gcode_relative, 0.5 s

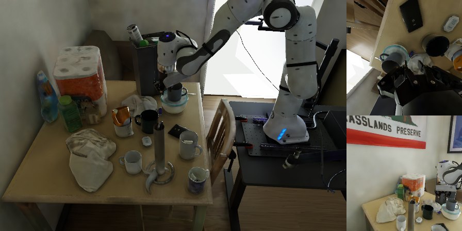R 585 -126 191, 2 -22 -98, 83 55 -10, 42. Camera 529 982 1000, 1 -75 -66, -100 -3 2

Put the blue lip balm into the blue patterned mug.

G91 G1 X38.8 Y8.7 Z-44.1 A-1.6 B-6.0 C-18.9 S41.5
